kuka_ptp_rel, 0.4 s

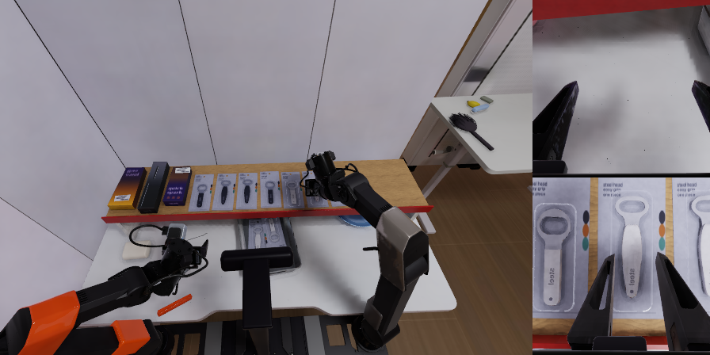R joints 26 101 -99 46 -18 20, 385 -201 201, 67 -1 -75, -1 -100 1, 31. L joints -52 68 -37 9 38 -27, 238 209 139, 81 -8 -58, -10 -100 0, 92. Camera -106 -14 840, 64 -2 -77, -5 -100 -1

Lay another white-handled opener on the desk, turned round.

R: PTP_REL {A1 -5.85, A2 -12.02, A3 14.80, A4 -6.31, A5 7.41, A6 -8.85}
R: GRIP(93.0)
L: PTP_REL {A1 -7.98, A2 9.13, A3 -4.74, A4 1.62, A5 6.88, A6 -9.18}
L: GRIP(93.0)
